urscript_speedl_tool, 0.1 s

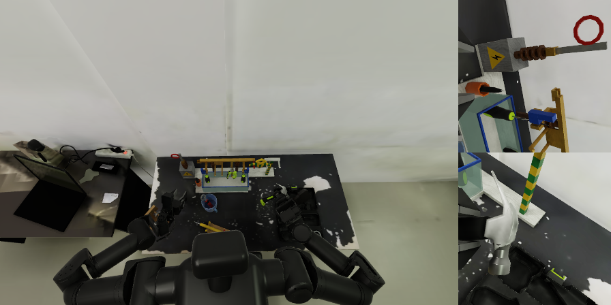R 262 1129 330, -4 78 62, 57 53 -63, 27. L -259 1100 333, 21 50 84, 97 0 -24, 45. Camera 1300, 0 89 47, 100 0 0

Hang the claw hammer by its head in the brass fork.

speedl(in_tool([-0.103, -0.145, -0.014, 0.36, 0.30, -0.61]), a=5) # right
rq_move(255) # right
speedl(in_tool([0.000, 0.000, 0.000, 0.00, 0.00, 0.00]), a=5) # left
rq_move(144) # left
